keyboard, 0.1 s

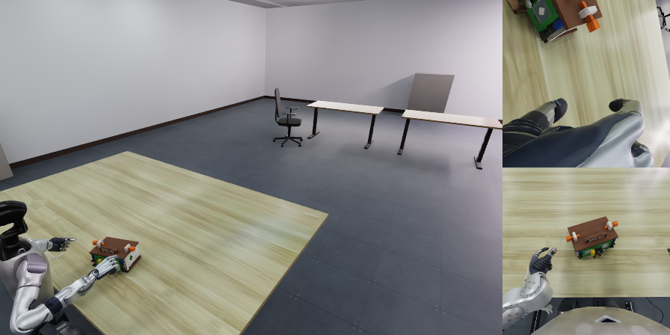R -606 893 936, 16 62 77, 54 -71 46, 40, tips -2 70 136, 0 124 134, -12 81 87, -26 81 86, -39 85 77. L -945 938 1160, 85 15 50, -50 53 69, 40, tips 0 71 135, 0 126 135, 12 82 88, 27 82 88, 40 85 79. Camera 1109, 0 41 91, 100 0 0

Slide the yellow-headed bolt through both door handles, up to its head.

R> r1 z5 L> a1 r1 i1 j1 z4
